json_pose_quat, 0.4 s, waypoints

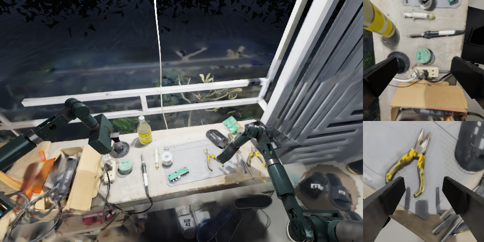R 629 -214 57, 23 24 -95, 75 -66 1, 59. L 587 307 188, 6 -25 -97, -98 -22 0, 80. Base. Camera 107 1 847, 71 0 -71, 0 -100 0
{"right": {"position": [0.629, -0.214, 0.057], "rotation": [0.062, -0.899, -0.405, -0.153], "gripper": 0.059}, "left": {"position": [0.587, 0.307, 0.188], "rotation": [0.081, 0.773, -0.621, 0.104], "gripper": 0.080}, "base": [0.000, 0.000, 0.000]}

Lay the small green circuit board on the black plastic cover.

{"right": {"position": [0.635, -0.201, 0.048], "rotation": [0.076, -0.847, -0.512, -0.122], "gripper": 0.060}, "left": {"gripper": 0.079}}
